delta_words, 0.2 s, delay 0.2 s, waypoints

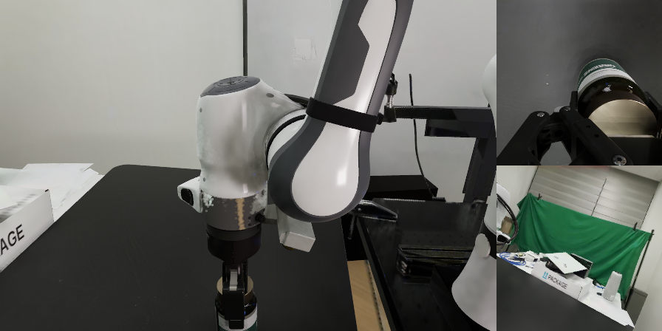R -17 442 453, 2 100 1, -1 1 -100, 65. Camera 521, 0 41 91, 100 0 0

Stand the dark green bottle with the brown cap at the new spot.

R left 3 down 4 near 5 cw 1 tipleft 1 close 40
